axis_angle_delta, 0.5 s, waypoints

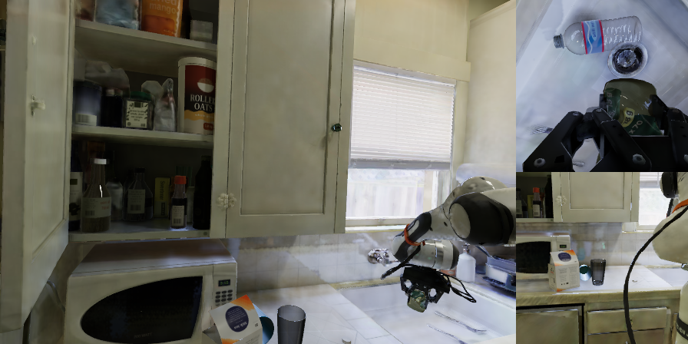R 542 -541 256, 18 -17 -97, 92 36 11, 52. Camera 90 512 746, 84 -55 -1, -55 -84 4

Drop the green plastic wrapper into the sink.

position: 0.2 -0.4 0.3; rotation: -0.72 0.68 -0.11 0.9; gripper: 1.2
